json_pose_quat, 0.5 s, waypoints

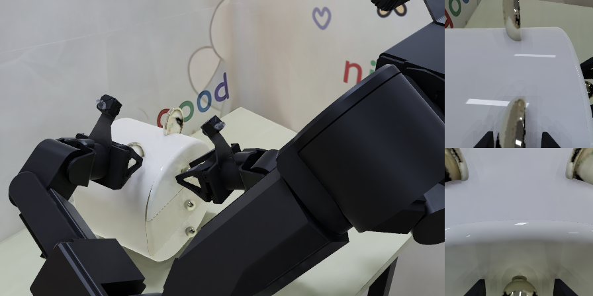R 415 57 193, 91 22 -35, 24 -97 0, 42. L 469 142 240, 18 -85 -50, -98 -21 1, 30. Camera -187 604 814, 56 -59 -57, -73 -69 0
{"right": {"position": [0.415, 0.057, 0.193], "rotation": [0.069, -0.817, -0.096, -0.565], "gripper": 0.042}, "left": {"position": [0.469, 0.142, 0.240], "rotation": [0.317, 0.674, -0.543, 0.387], "gripper": 0.030}}

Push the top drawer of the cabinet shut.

{"right": {"position": [0.399, 0.052, 0.197], "rotation": [0.065, -0.815, -0.095, -0.567], "gripper": 0.043}, "left": {"gripper": 0.050}}
